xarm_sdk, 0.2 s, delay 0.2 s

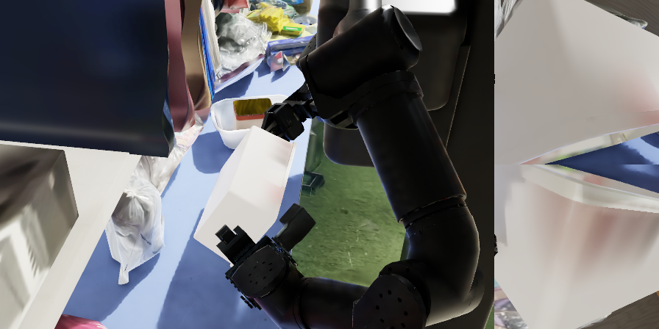R 196 -161 118, 62 70 -34, 56 -10 82, 0. L 215 118 117, 50 -79 -35, -58 -1 -82, 0. Camera 44 969 957, 12 -78 -61, -99 -15 0
right.set_servo_cartesian([196.2, -161.2, 118.2, 112.6, -27.3, 127.6])
right.set_gripper_position(0)
left.set_servo_cartesian([214.9, 117.9, 116.5, -112.9, -27.4, -136.6])
left.set_gripper_position(0)

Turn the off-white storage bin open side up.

right.set_servo_cartesian([193.7, -156.2, 122.1, 112.8, -28.7, 128.1])
left.set_servo_cartesian([211.3, 112.3, 120.8, -112.5, -29.0, -137.3])
